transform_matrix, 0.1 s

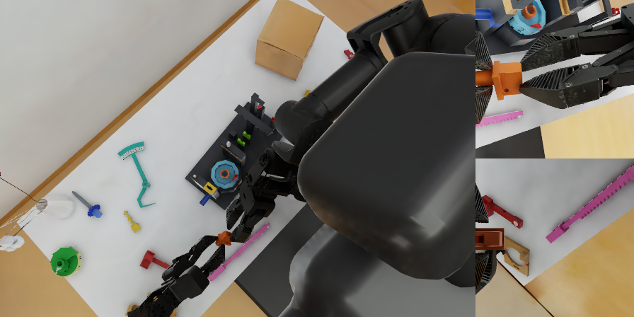R 142 145 193, -10 72 -69, -72 42 54, 32. L 144 184 174, 1 -74 -68, -99 10 -13, 16. Camera 140 119 1049, 14 -14 -98, -70 -71 0
right matrix: -0.683 -0.724 -0.096 0.142 -0.551 0.424 0.719 0.145 -0.480 0.544 -0.689 0.193; gripper: 0.032
left matrix: -0.168 -0.986 0.012 0.144 -0.669 0.104 -0.736 0.184 0.724 -0.132 -0.677 0.174; gripper: 0.016

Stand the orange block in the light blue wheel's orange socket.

right matrix: -0.681 -0.726 -0.096 0.142 -0.551 0.422 0.720 0.149 -0.482 0.543 -0.687 0.191
left matrix: -0.168 -0.986 0.013 0.145 -0.669 0.105 -0.736 0.184 0.724 -0.132 -0.677 0.174; gripper: 0.000
